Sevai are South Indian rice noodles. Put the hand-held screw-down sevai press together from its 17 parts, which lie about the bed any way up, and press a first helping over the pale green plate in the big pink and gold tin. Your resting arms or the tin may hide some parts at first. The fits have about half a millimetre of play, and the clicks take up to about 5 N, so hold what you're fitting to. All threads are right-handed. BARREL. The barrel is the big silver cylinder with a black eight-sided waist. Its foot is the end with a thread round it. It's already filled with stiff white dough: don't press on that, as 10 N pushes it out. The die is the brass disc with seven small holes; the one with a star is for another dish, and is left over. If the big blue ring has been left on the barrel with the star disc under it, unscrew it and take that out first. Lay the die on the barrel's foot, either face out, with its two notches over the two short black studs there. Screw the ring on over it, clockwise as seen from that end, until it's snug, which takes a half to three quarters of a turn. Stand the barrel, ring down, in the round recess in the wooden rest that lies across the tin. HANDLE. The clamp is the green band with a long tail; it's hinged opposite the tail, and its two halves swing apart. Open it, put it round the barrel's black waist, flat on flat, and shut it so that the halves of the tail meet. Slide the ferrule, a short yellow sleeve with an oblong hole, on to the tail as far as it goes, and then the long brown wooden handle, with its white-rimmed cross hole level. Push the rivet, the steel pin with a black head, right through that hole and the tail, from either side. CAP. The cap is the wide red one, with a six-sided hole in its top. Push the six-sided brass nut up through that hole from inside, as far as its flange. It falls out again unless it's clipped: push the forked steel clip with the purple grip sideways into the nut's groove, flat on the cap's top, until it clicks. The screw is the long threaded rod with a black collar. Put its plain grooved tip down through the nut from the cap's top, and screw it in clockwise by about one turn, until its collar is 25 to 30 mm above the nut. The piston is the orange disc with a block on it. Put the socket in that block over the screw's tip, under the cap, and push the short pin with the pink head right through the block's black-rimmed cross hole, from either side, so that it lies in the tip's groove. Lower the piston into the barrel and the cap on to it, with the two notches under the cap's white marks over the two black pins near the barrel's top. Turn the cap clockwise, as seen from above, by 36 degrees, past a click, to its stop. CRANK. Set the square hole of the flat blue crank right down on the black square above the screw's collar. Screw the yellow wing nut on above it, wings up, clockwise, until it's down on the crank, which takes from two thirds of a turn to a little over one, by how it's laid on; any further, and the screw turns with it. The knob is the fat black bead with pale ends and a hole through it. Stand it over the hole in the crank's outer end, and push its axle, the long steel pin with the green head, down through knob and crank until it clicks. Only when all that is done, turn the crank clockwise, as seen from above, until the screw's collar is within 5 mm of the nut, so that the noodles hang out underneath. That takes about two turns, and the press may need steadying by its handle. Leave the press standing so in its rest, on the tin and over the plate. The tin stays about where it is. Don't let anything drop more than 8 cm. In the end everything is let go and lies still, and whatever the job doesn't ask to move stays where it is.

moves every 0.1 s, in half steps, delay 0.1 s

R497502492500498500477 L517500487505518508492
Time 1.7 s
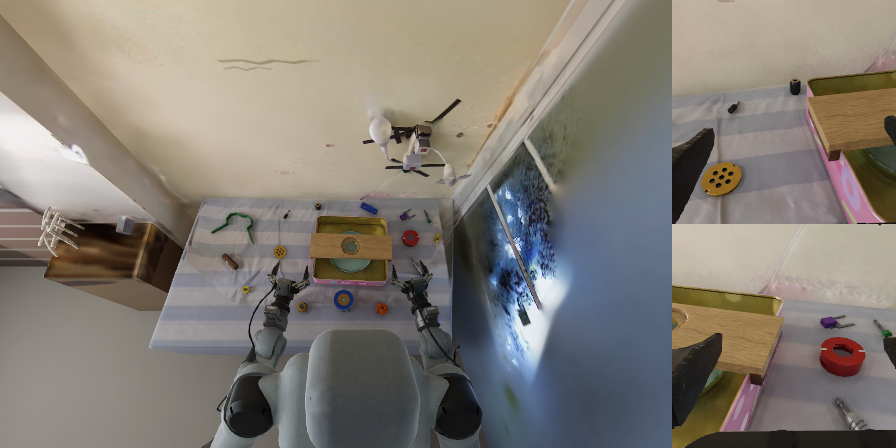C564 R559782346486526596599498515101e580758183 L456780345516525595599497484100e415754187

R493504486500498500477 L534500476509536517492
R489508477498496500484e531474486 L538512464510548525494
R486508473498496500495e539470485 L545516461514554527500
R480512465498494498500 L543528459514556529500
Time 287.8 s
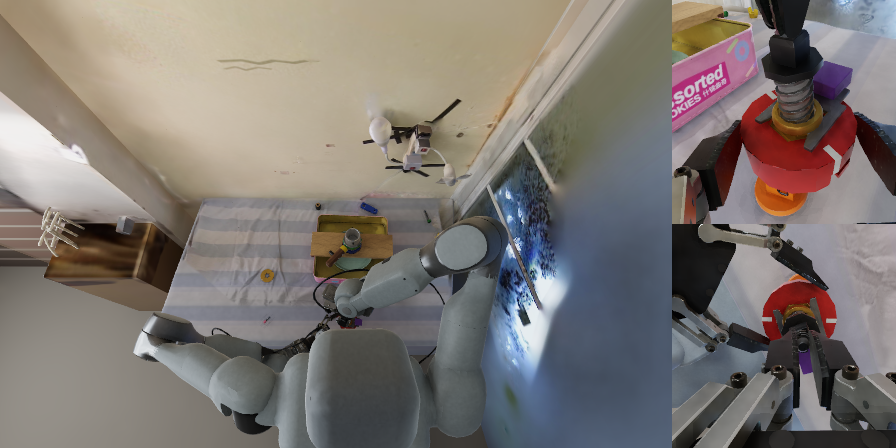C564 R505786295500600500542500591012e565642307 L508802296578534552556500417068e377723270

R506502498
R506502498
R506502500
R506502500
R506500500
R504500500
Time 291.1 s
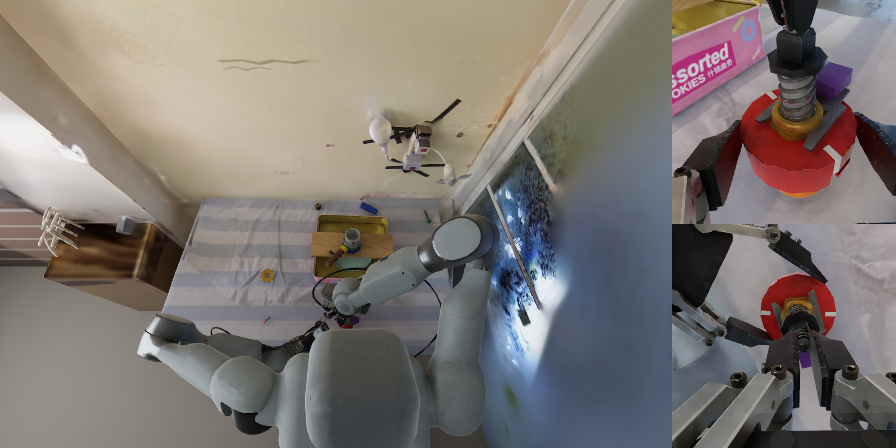C564 R504793297501600500541499591012e568653314 L506809299578534552556500417068e378725270

R500500500 L500500500
hold
R498500500
hold
R498500500500500500515 L500502500
R498500500500500500515
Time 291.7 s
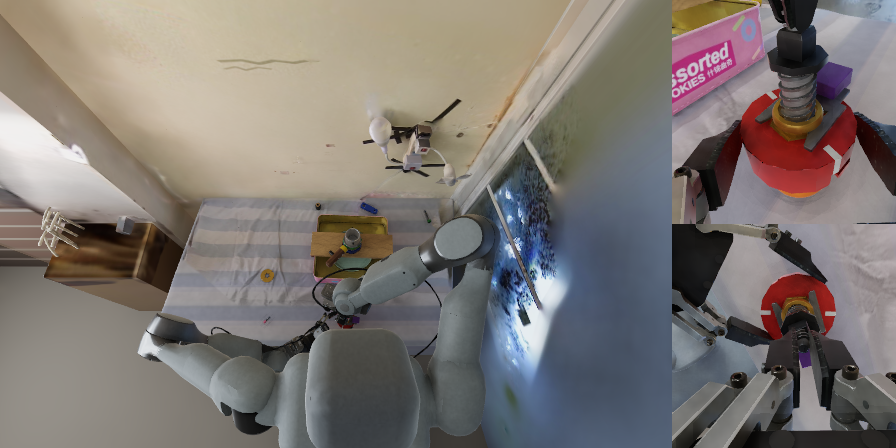C564 R504793297502600500541499591013e569654314 L506809299578534552556500417068e379726270

R496498502500500500512
R496498504
R494498504
R494498506
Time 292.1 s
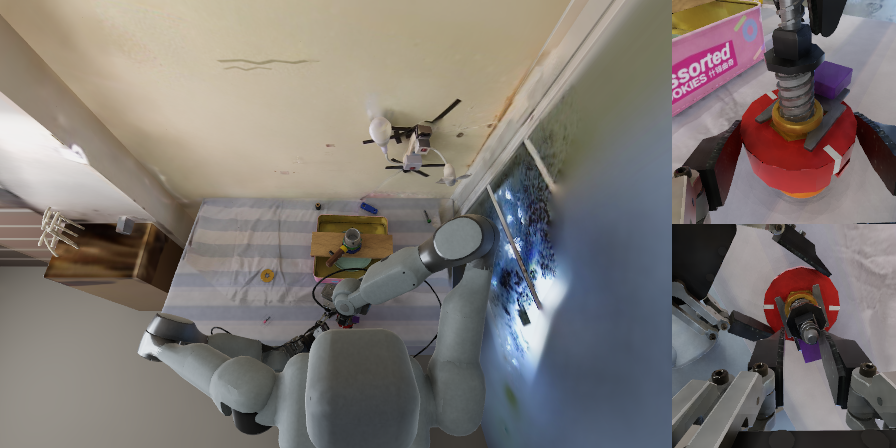C564 R505793297502600499541500591025e569654315 L506809299578534552556500417068e379726270

R496500504
hold
hold
hold
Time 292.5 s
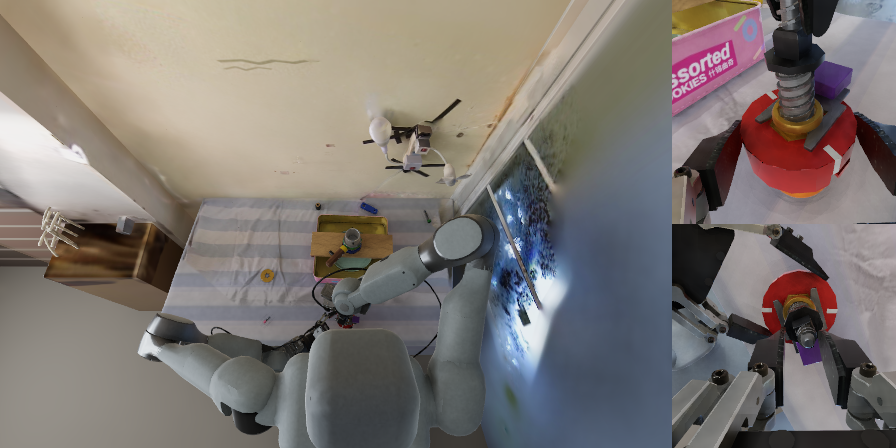C564 R504793297502600500541499591025e569654315 L506809299578534552556500417068e379726270

L500502498500500500514
L500502498500500500512
L500502500500500500509
hold
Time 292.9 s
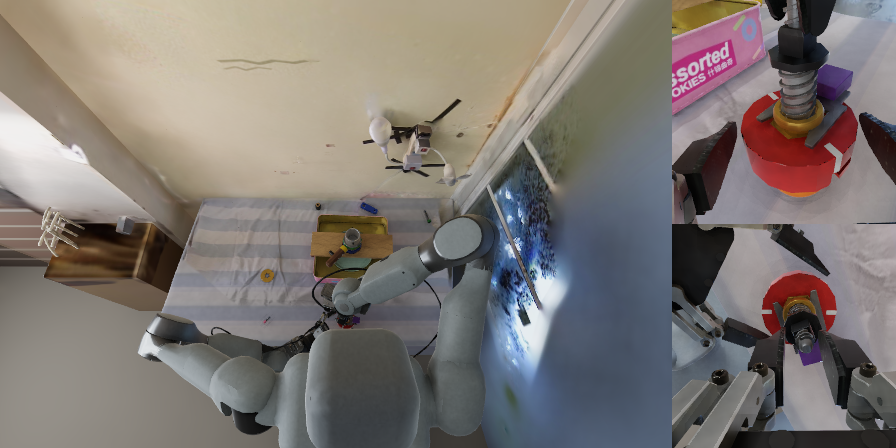C564 R504793297502600500541499591025e569654315 L506809299578534552556500417078e379726270

hold
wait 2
R500496500 L492496493
R500494500 L483492489
R500492502 L477488486
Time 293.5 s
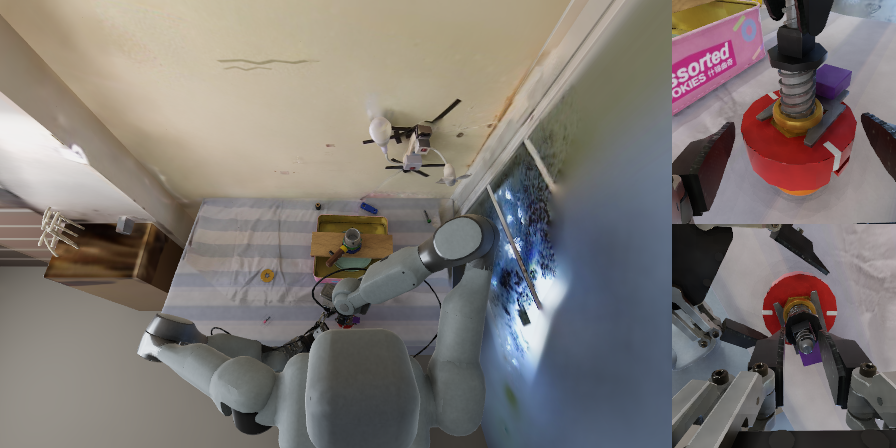C564 R504792297502600500541500591025e569654314 L504809298578534552556500417078e378725269

R502492500 L481486487
R502490500 L485480489
R502490500 L487476491
R502490500 L446472492500496500500
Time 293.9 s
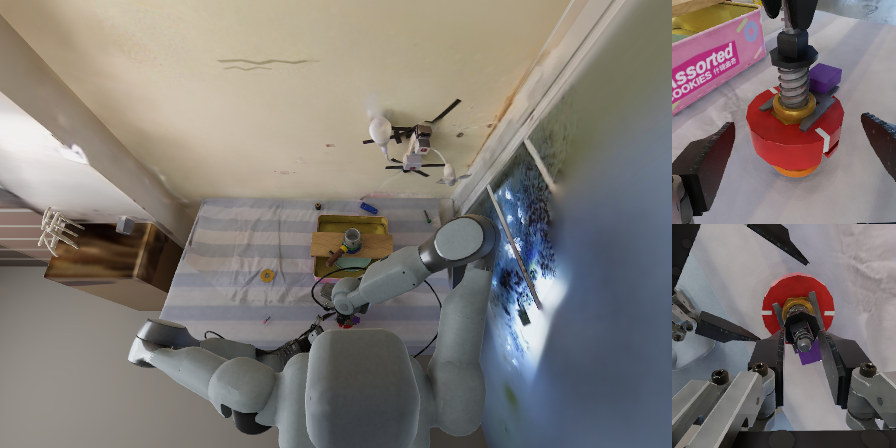C564 R504791298502600500541499591025e569653314 L501806295578534552556500417078e374718263

R502490498 L406470490500494500500
R502488496 L372478490500490504500e455406393
R502488496 L364478489500488504500e467402386
R502488498 L356484491500488504500
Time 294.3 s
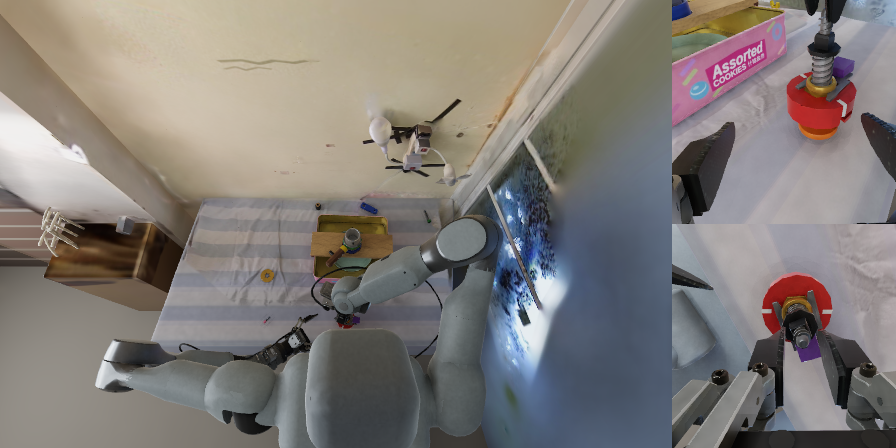C564 R504789298502600500541499591025e569651313 L479800293575534556560499420078e368704247

R502486498 L356490491500488504500
R502486498 L352502492500488504500
R502488498 L352510490500488504500
R502490498 L354520495502488500500
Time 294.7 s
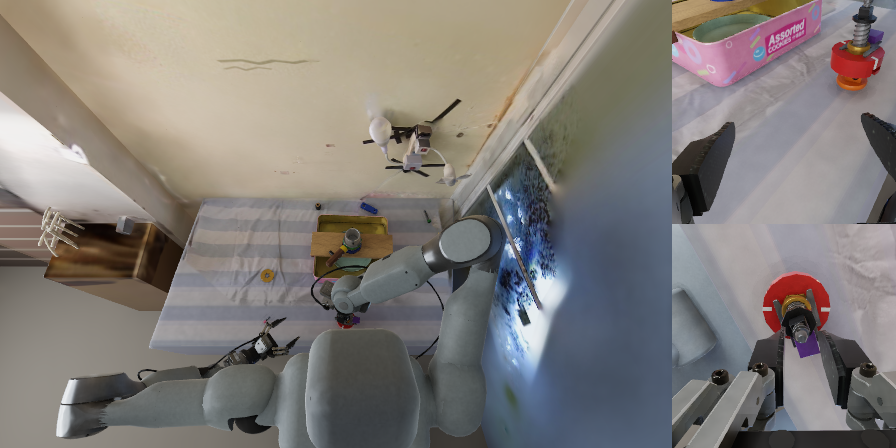C564 R504787298502600500541499591025e570650312 L454799289571538559564499423078e367691228

R502490498 L350530496504484496500e566566282
R502490496 L356552501504484496500e569598330
R502490496 L371568504504484500500e557604399
R502490498e499480488 L407556508504488502500
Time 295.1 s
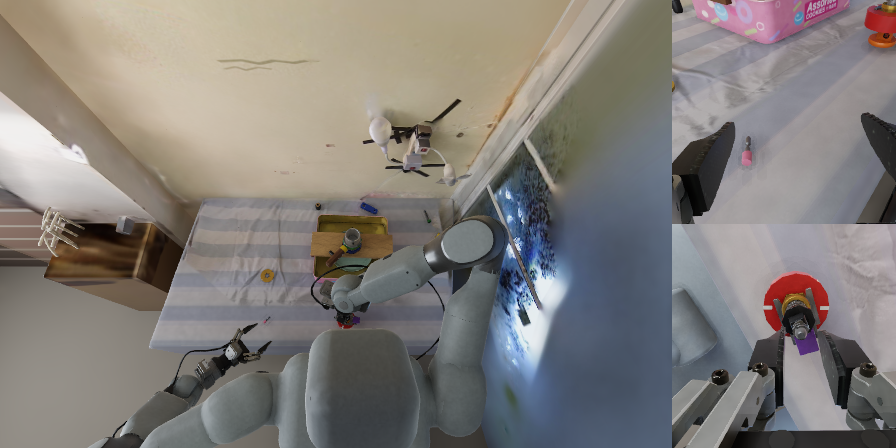C564 R504786298502600500541499591025e570648311 L425808287566537565570499429078e377700196

R502488498e497478486 L436542504502494502500
R504494500 L468522502
R504498498 L488508505e509514491
R504500496 Le507506490
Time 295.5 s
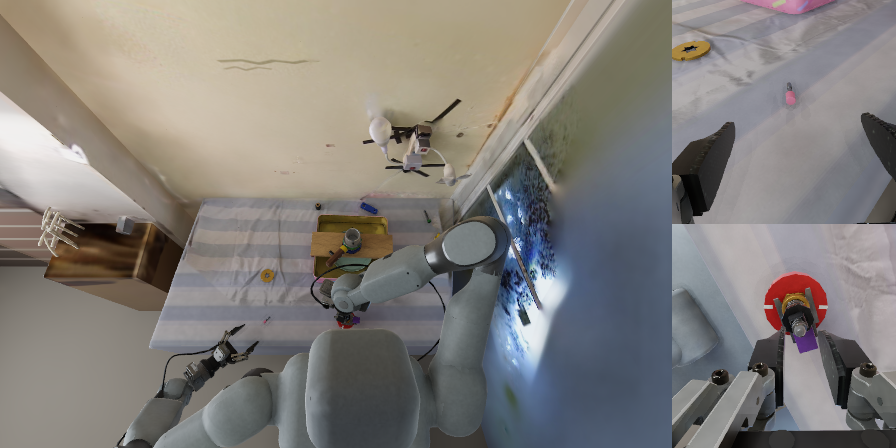C564 R503784298501600500541499591025e570646310 L418814287564537567572500430078e380709192

R502500496
R502500496
R502500496
R502500498
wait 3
L511504513500500500460
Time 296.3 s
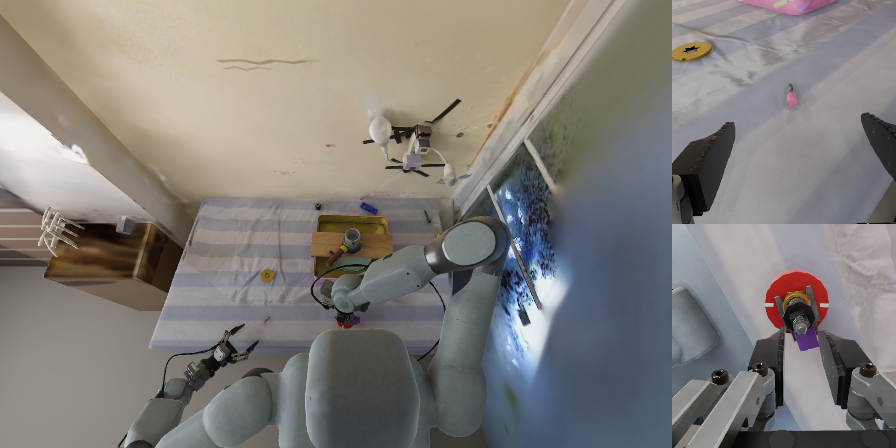C564 R504784297502600500541499591025e570646310 L417813287564537567572500431078e381710191

L524508528500500500460
L532510534500500498462e525546480
L534512534500500498481e536558472
L526508536502498500492
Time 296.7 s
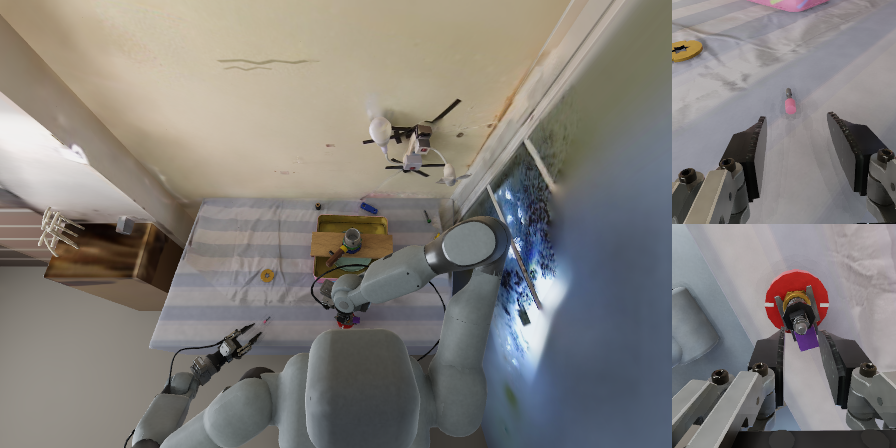C564 R504784297502600500541499591025e570646310 L423817292564538566572499431033e383716189

L526508534
L517506517e518530493
L508502505e517522489
L498498504
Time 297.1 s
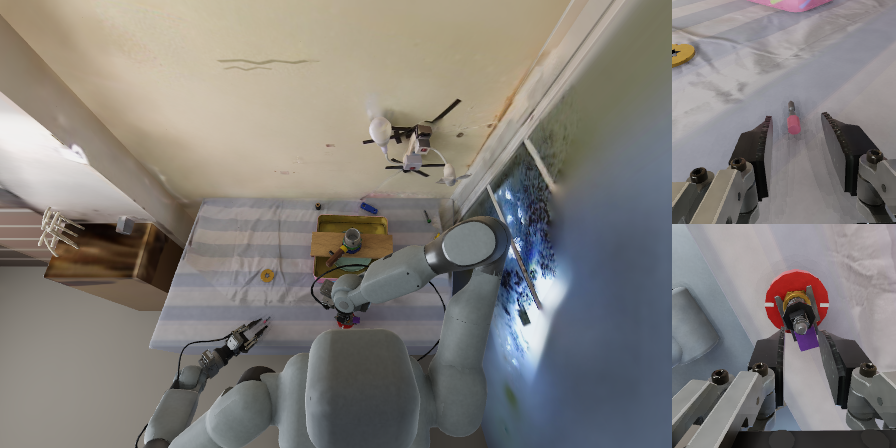C564 R504784297502600500541499591025e570646310 L426818296564538567572500431031e387722188

hold
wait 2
L500502500
L500504500
L500506500e523524485
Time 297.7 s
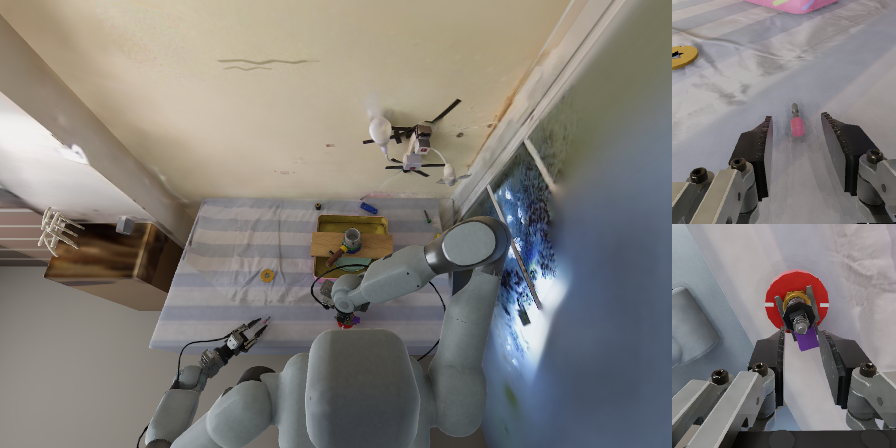C564 R504784297502600500541499591025e570646310 L426818297564537567572500431031e388723187

L500506498e529530482
L496502504
L496504504
L498506500
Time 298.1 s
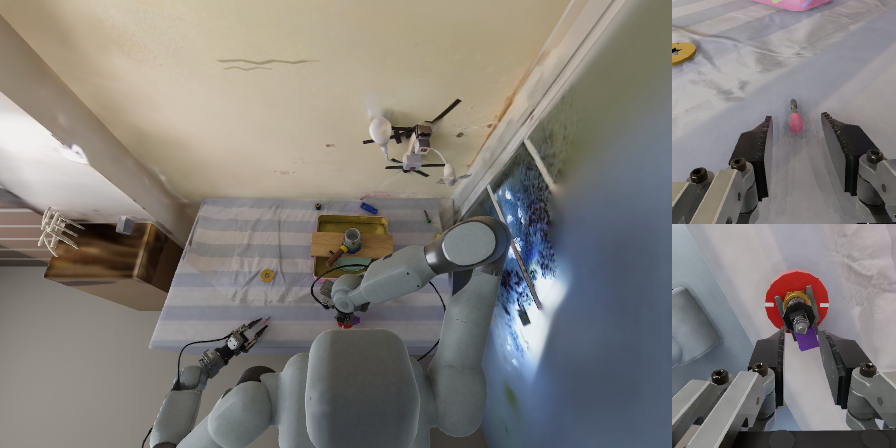C564 R504784297502600500541499591025e570646310 L426819297564537567572500431031e392727185

L500506498e525526488
L502506498e531530486
L500500500
L500500500
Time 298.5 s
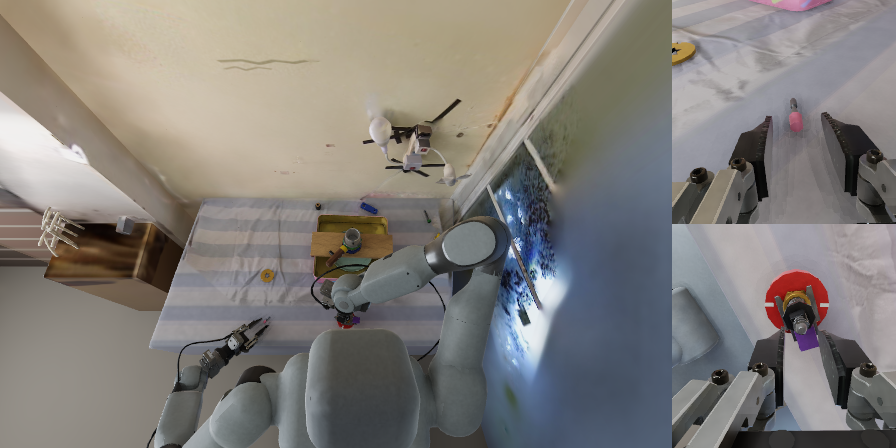C564 R504784297502600500541499591025e570646310 L426819297564537567572500431031e395730183

hold
hold
hold
L500500498500500500469
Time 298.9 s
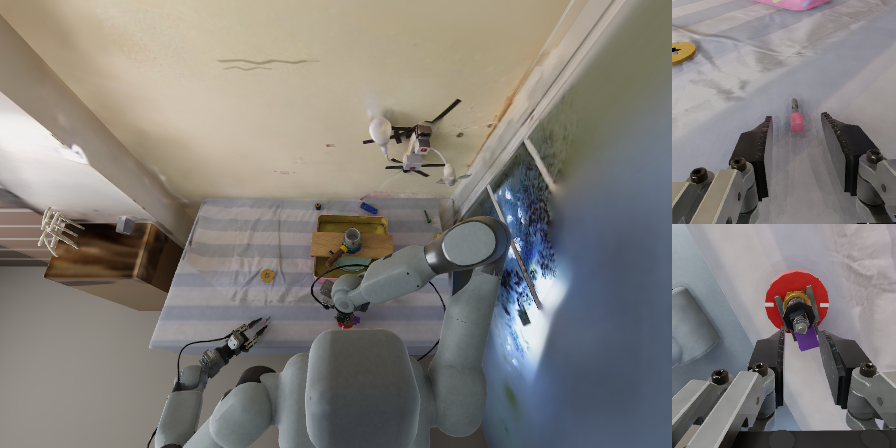C564 R504784297502600500541499591025e570646310 L426819297564537567572500431031e395730183

L500500498502500498469
L498500498502500498480
L498502498500500500494e521518491
L498500500500502500494e519518491
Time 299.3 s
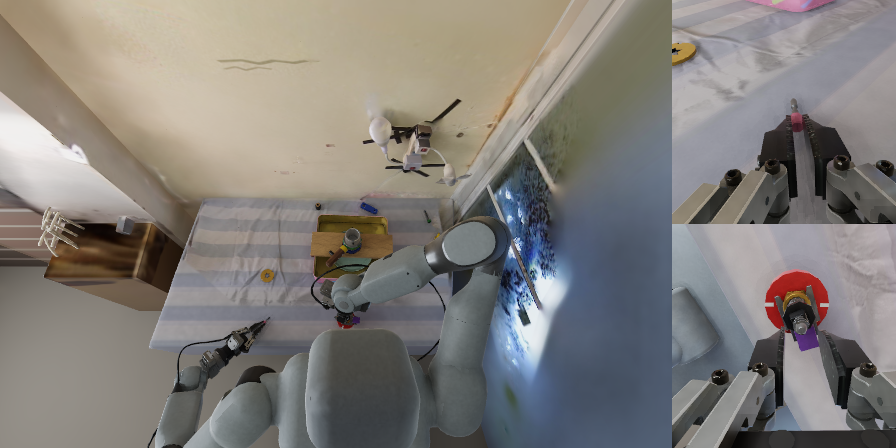C564 R504784297502600500541499591025e570646310 L426819296565537567572500430007e396731183

L498500502500500500494
hold
hold
hold
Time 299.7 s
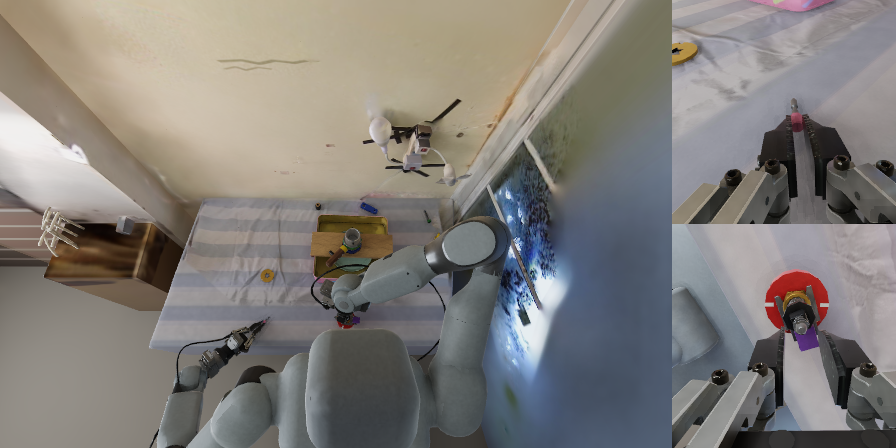C564 R504784297502600500541499591025e570646310 L426819297564537567572500431007e397732182

hold
hold
hold
hold
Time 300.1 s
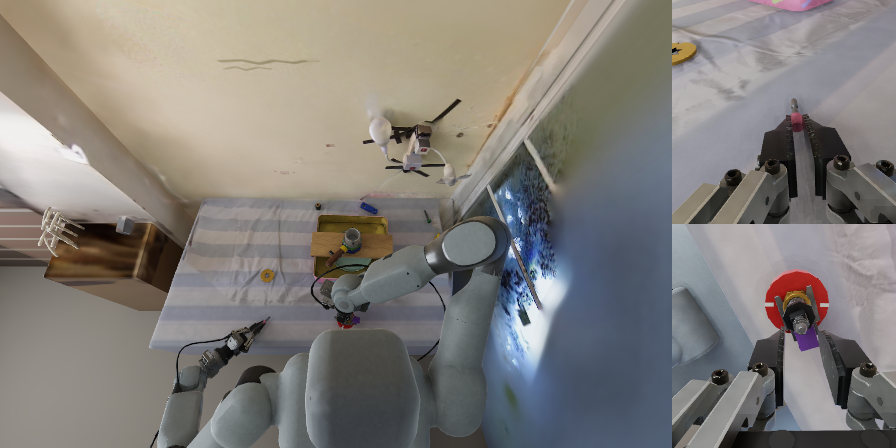C564 R504784297502600500541499591025e573647309 L426819296565537567572500430007e398732181

R500496500503492516540 L500486498
R498492500504486532540 L500472498
R505492490501484544540 L514452499502504498494
R505492488503480552533e648532447 L526442502502508498494e501478486
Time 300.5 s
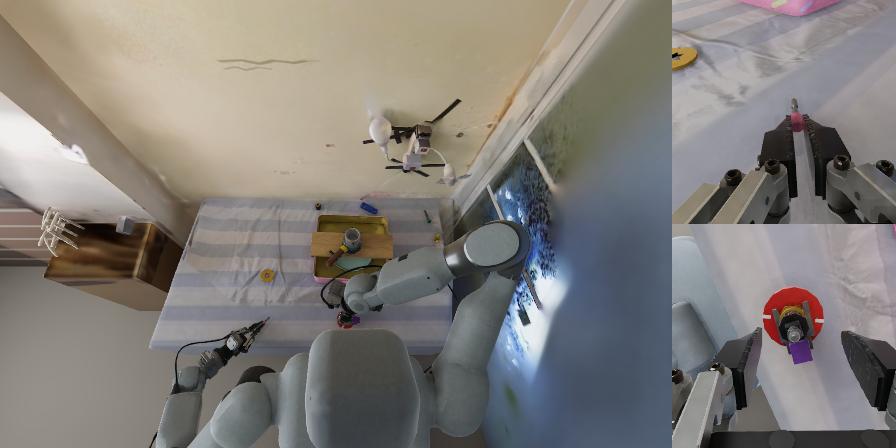C564 R503783299485599503533502594060e585650307 L426816296565537566572500430007e398730180

R511492487501480552522e641532429 L554432500502516498494e495476492
R521492491503480550511 L574424499504522496494
R520494497503482552500 L596438496504530494494
R522496495501482552500 L604454497504532494494
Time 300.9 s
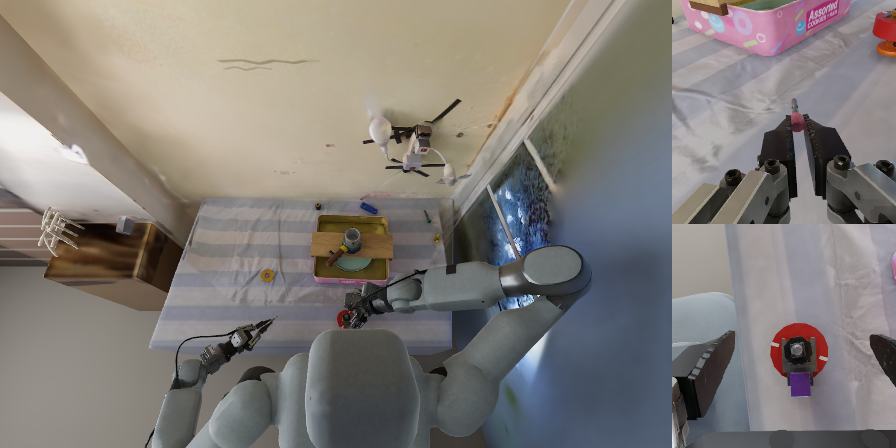C564 R503779297443582499511509599088e617662292 L440802295575535556560499420007e395726181

R524498506503482552500 L613474495505534492494
R527502512505482550500 L616484498505536492494
R533514514503482550500 L616504498505536492494e467538570
R537524516503482550500 L614514497507534492494e479554575
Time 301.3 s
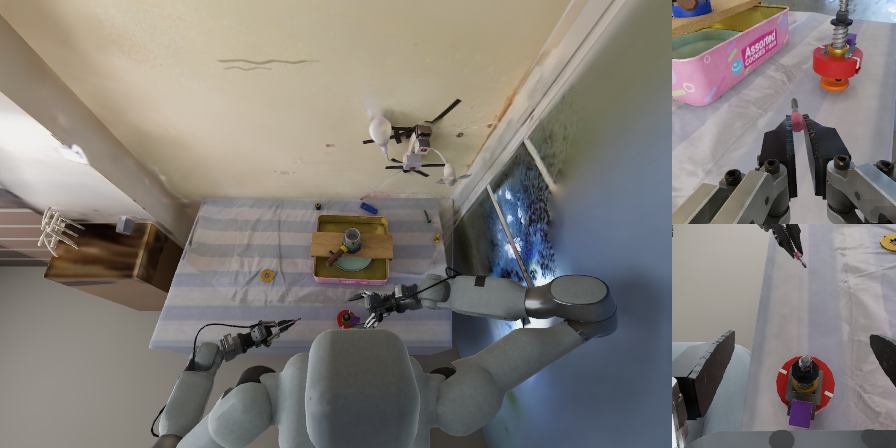C564 R506777297419557490492506600088e630675282 L460800294587531539542499409007e391730188

R537570516504488538500 L598544496504530494494
R529608514502492526500e481612549 L586562500502526494494
R516620507499496512500e480614537 L568566502502520494494e558600538
R507614509500500504500 L554560504502514496494e571592523
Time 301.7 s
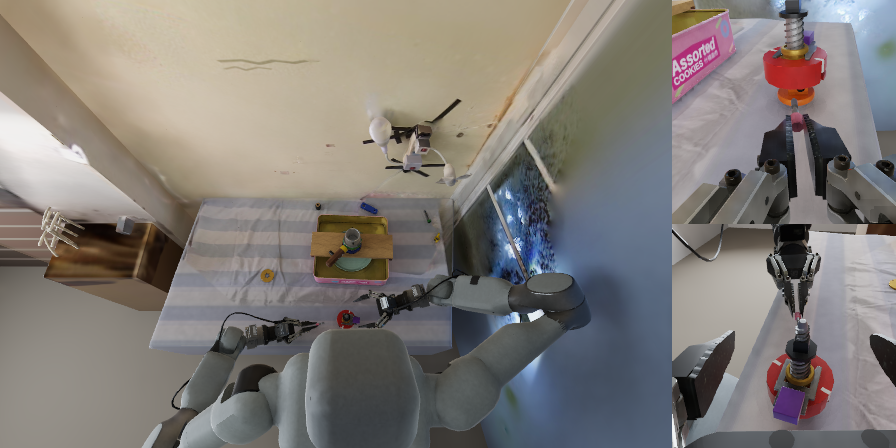C564 R511790298408534482481500598088e629692288 L479810292594527520521500402007e392744201

R502584506 L543536511502506496494
R504566502500500502500e492564497 L539512513
R504536504e503544486 L524502508e534526494
R504514506 L508498503e527516492
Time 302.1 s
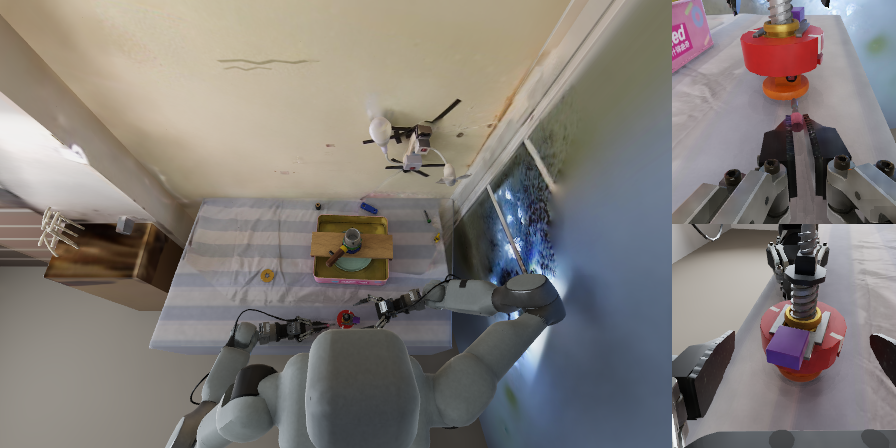C564 R511805298407532481480500598088e626706291 L488817293595526515516500401007e401755204

R502502506 L497496508
L498498502
hold
hold
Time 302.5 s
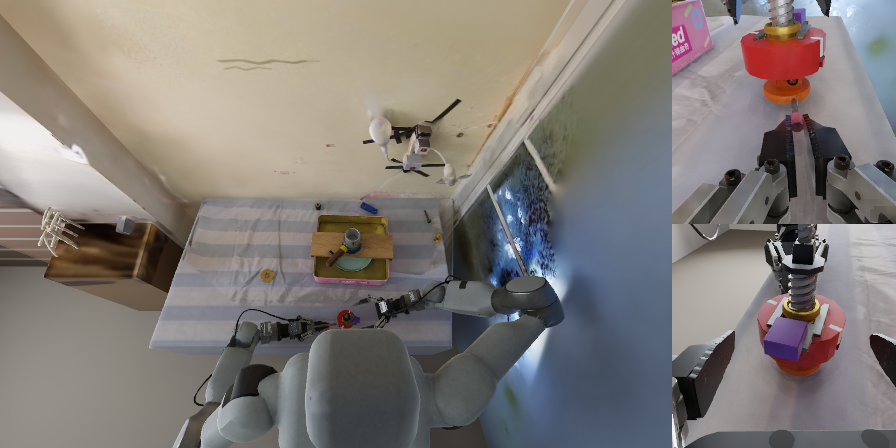C564 R512806299407532482481500598088e625709291 L489816293596525516516501401007e404757203

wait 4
R486508499500498498500
R474514496
R462514494500496500500e492534499
R462516492e497540492
R464512496
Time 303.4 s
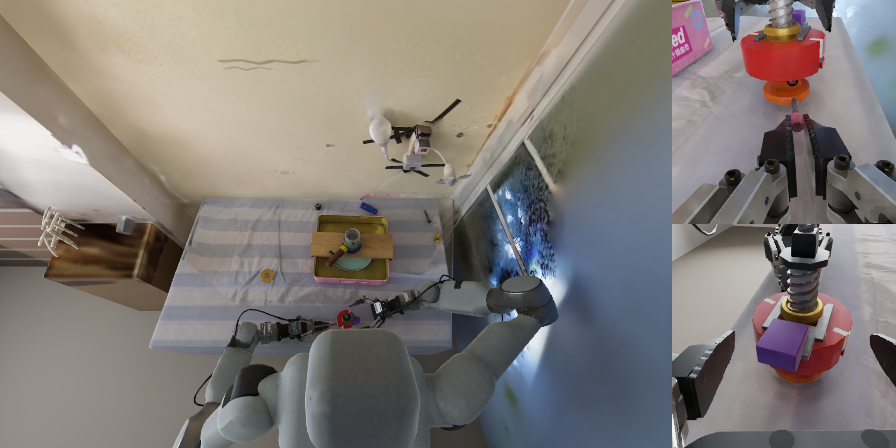C564 R507808298408533480479500598088e624712291 L489816293596525516516501401007e404757203

R468512494
R480506495
R492502497e503512492
Re505508490
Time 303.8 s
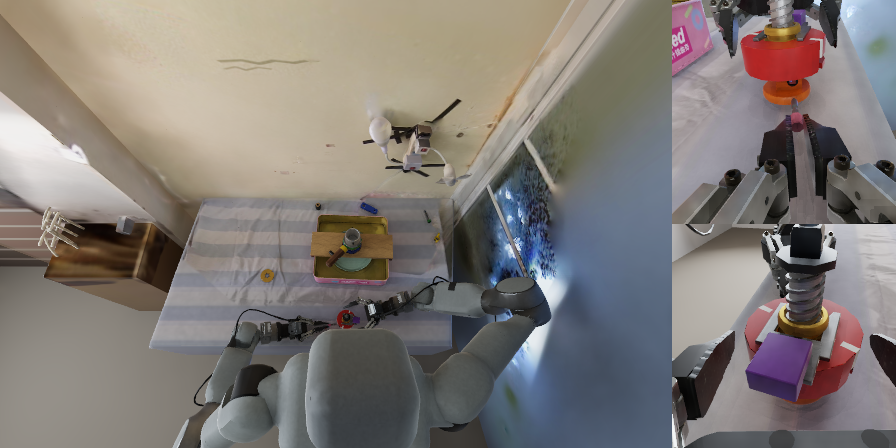C564 R502810297408532480479500598088e623716292 L489816294596525516516501401007e404757203

hold
hold
hold
R500500498498500500465
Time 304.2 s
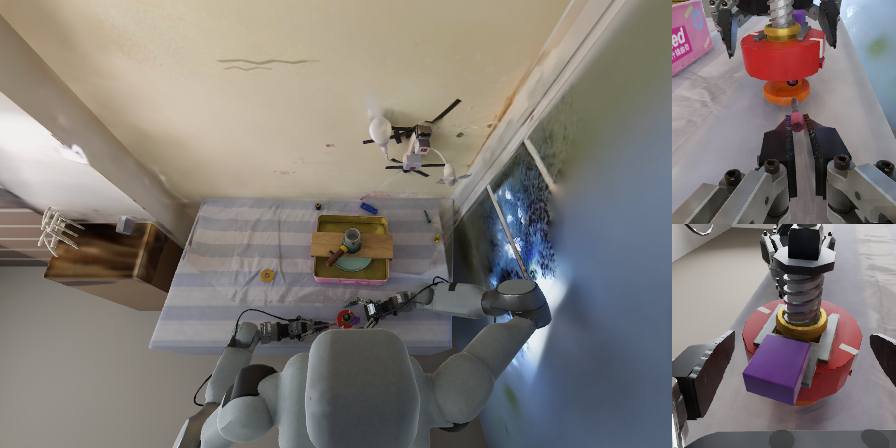C564 R502810297407532480479500598088e623716291 L489816294596525516516501401007e404757203

R500500500498500500465
R500500500500498498474
R500502500500500498485
R498500500500500500485
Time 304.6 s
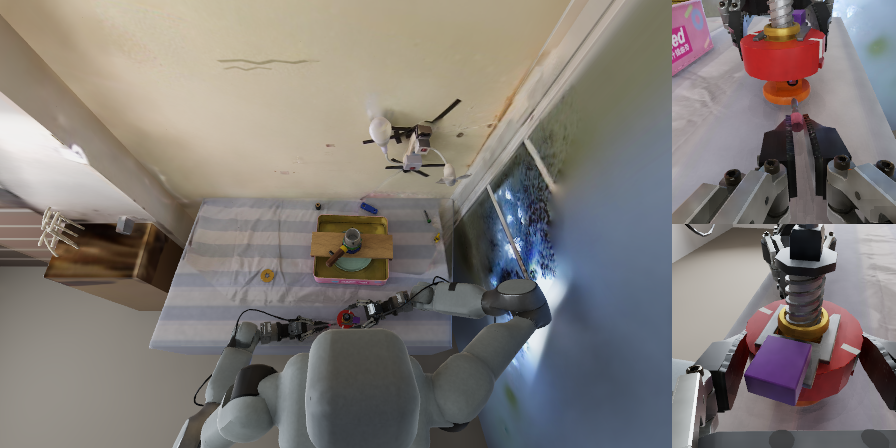C564 R502810297408533480479500598068e623716291 L489816294596525516516501401007e404757203

R500500500500500500485
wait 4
L510498501498498504494
L518498503498496506494
L522496499e542516477
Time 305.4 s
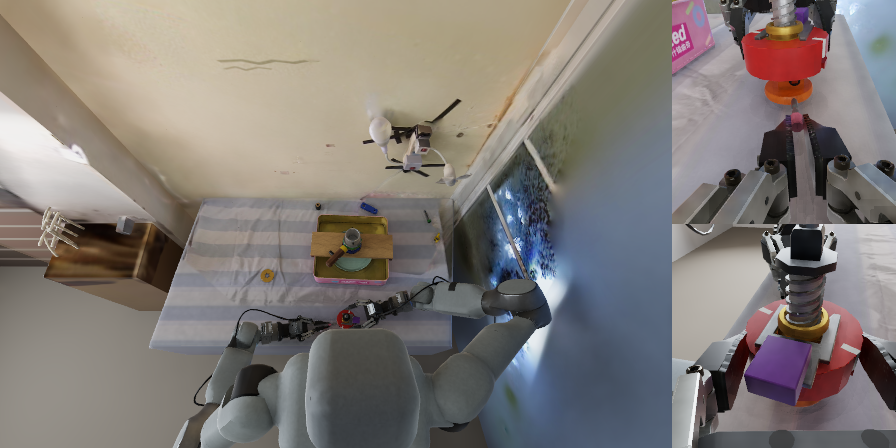C564 R502810297408533480479500598068e623716291 L490816294595527517518500402007e406758201

L516496499500498502494e548522477
L514496505
L512498503
L516498501500500502494
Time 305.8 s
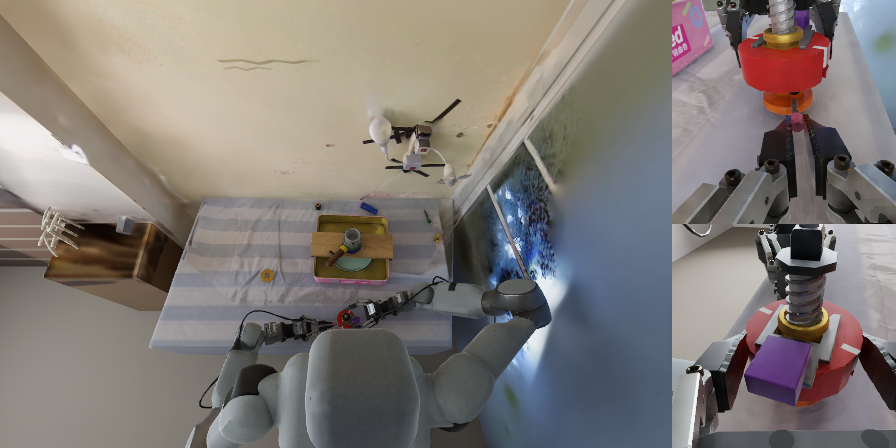C564 R502810297408533480479500598068e623716291 L493816294594528518519500402007e411760198

L518498501e531514490
L514498501e535514490
L506498502
hold
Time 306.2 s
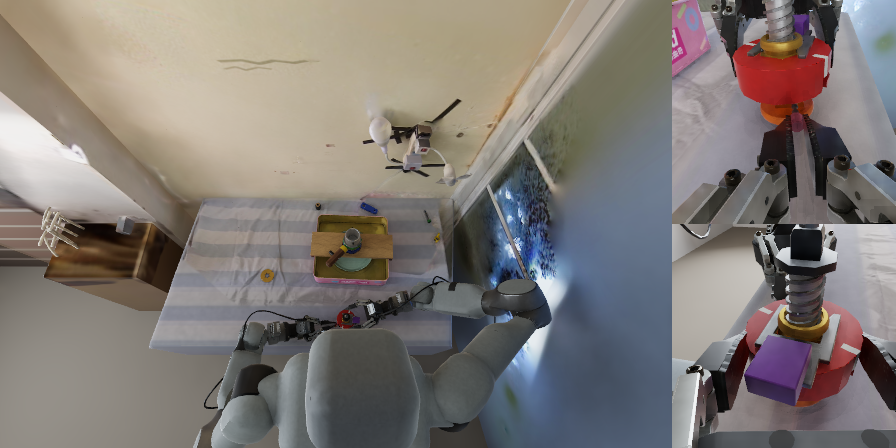C564 R502810297408533480479500598068e623716291 L495816294594529518519501402007e415761198

hold
hold
L504502500498498502494
L506504500
L506500500
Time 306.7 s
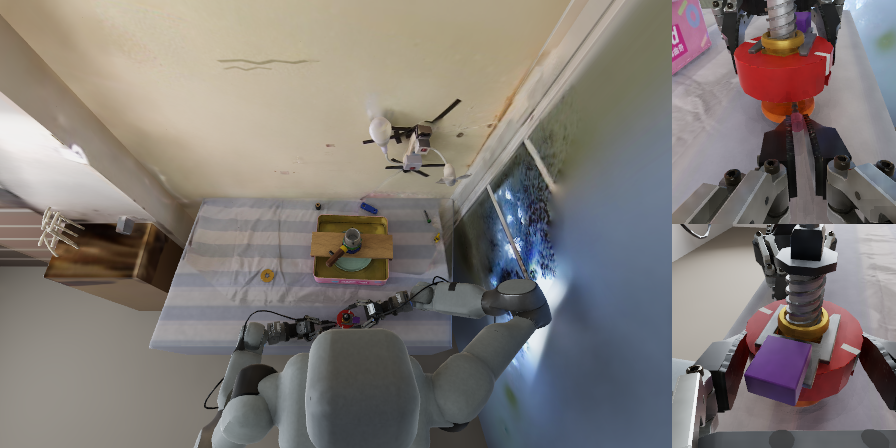C564 R502810297408533480479500598068e623716291 L495816294594530518519500402007e415761197

L506500500
L506500500
L506502500e516508499
L508502503e518510499
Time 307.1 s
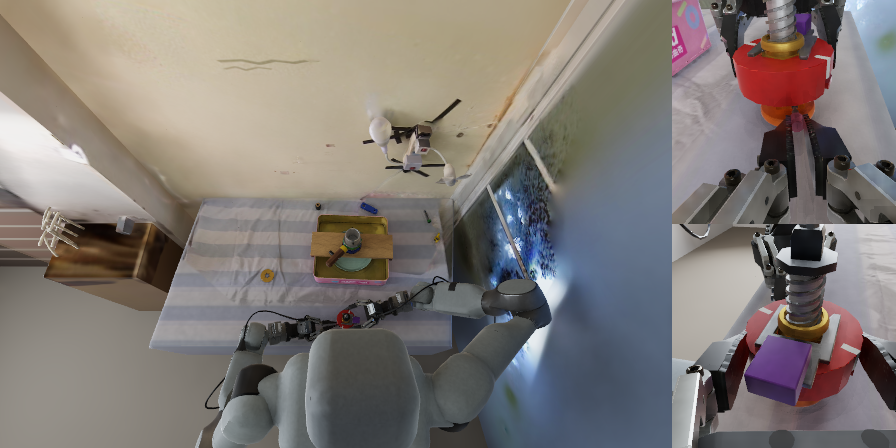C564 R502810297408533480479500598068e623716291 L496816294594530519519500402007e416762197

L508502505
L506502504
L506502506
L508502507
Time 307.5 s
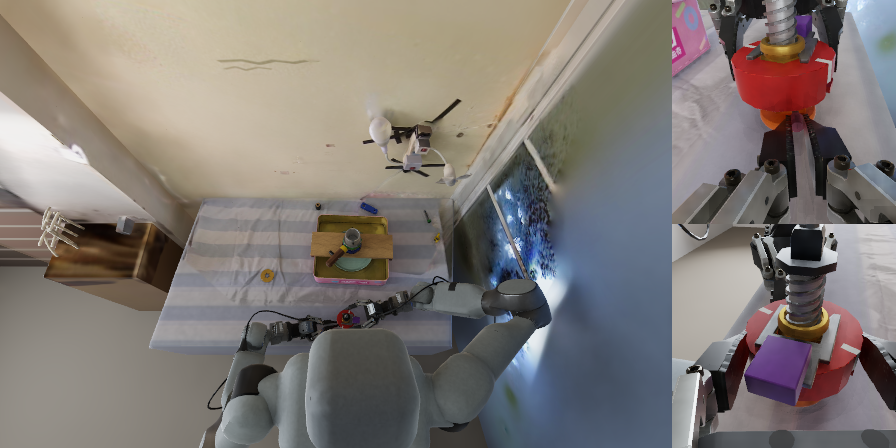C564 R502810297408533480479500598068e623716291 L498816295594530519519500402007e418763197

L510502507
L510502507
L512502507
L512502505e518510501
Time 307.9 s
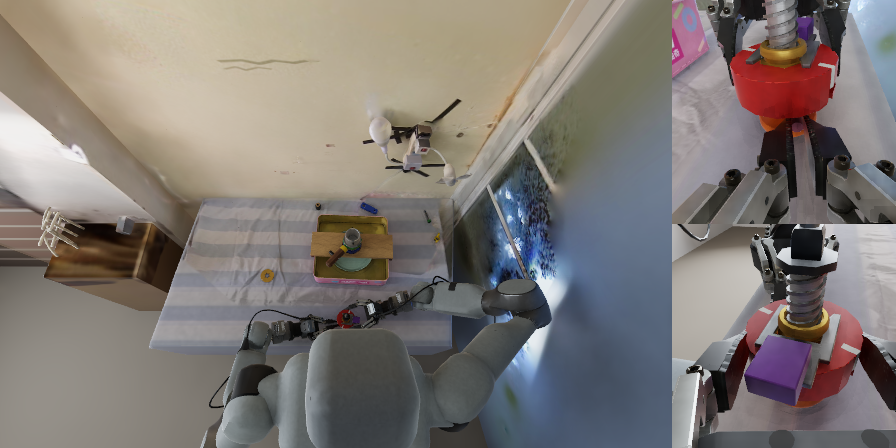C564 R502810297408533480479500598068e623716291 L499816295594530518519500402007e419764197

L512502505e520510501
L510502507
L512502507
L500500500
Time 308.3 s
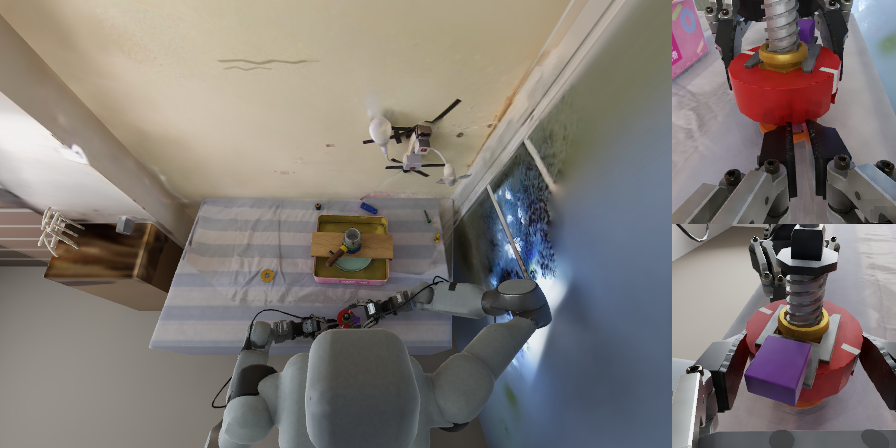C564 R502810298408533480479500598068e623716291 L501816296594530518519500402007e421765197

L500500500
R498500498
R498500498
hold
L500500504
L502500506
L501502508
L501500510
R498500496 L500500500
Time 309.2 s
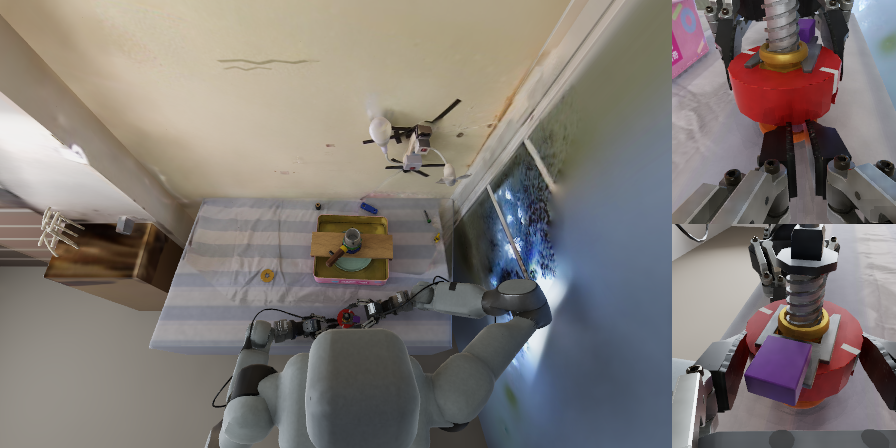C564 R502810298408533481480500598068e623716291 L501816296594530518519500402007e421765198

R498500496 L500500500
R498500496
R498500496
R498500496
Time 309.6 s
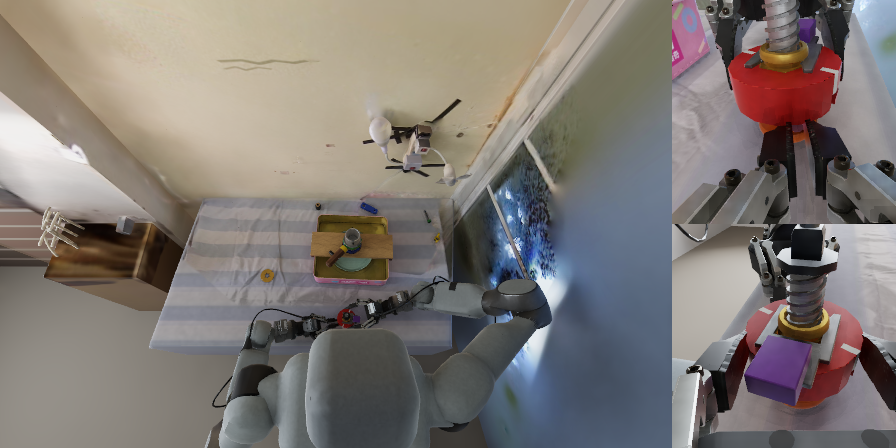C564 R502810298408533481479500598068e623716291 L501816296594530519519500402007e421765198

R498500496 L500500504
R498500496 L500500506
R498500496 L499500508
R498500496 L499500510
R498502496 L501500512
R498502494 L500500500
R498500494 L500500500
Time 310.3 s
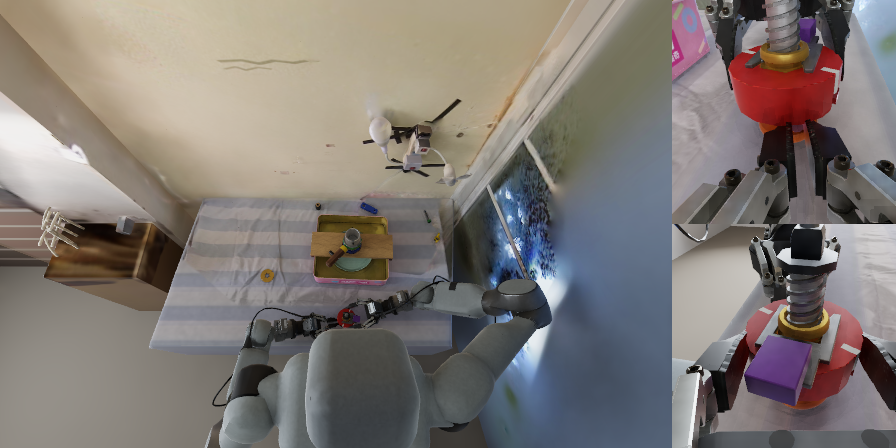C564 R502810298407533481480500598068e623716291 L501816297594530518519500402007e421765198

R498502494
R498502494
R499500492
R499500492 L502500498
R498502494 L504500496500502500494
R498502494 L506500498
R498502494 L508502499
R499500492 L512500499
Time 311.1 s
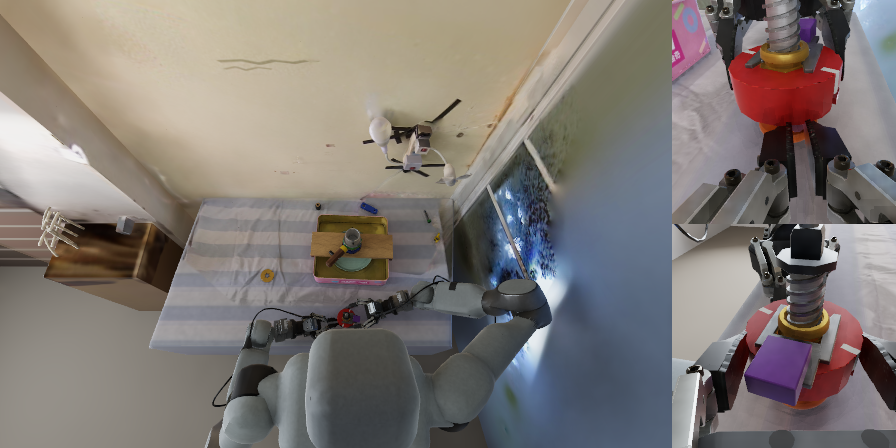C564 R502810298407533481480500598068e623716291 L501816297594530518519500402007e421765198

R499500492 L500500500
R498502494
R498502494
R498502494
R499502492
R499502492 L496500498
R498502494 L490500495
R498502494 L486500493
R498500494 L484500493
